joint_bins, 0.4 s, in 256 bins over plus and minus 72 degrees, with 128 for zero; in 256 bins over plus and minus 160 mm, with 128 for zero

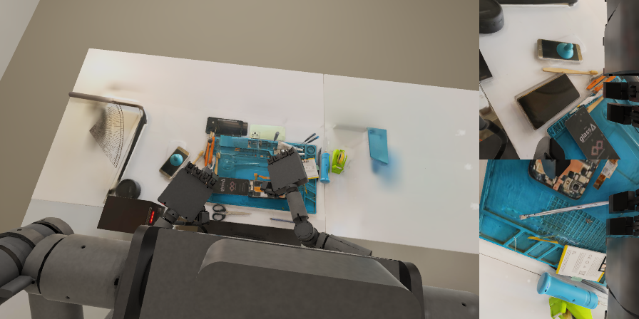R joints 102 -108 16 36 -77 -49 -96, 324 -107 37, -15 -44 -88, -93 37 -3, 72, tips -106 -35 153, -140 -108 147, -121 -131 149, -51 -80 42, -35 -101 41. L joints -25 -99 -73 112 -141 -32 11, 209 220 151, 7 26 -96, 96 23 13, 76, tips -107 43 150, -142 125 146, -117 143 148, -47 84 40, -29 104 40. Camera 87 50 1035, 29 4 -96, 14 -99 0

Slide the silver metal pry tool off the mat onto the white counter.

126 133 126 135 130 127 126 110 128 128 128 128 128 128 128 128 128 128 128 128 128 128 128 128 128 128 128 128 128 128 114 128 128 128 128 128 128 128 128 128 128 128 128 128 128 128
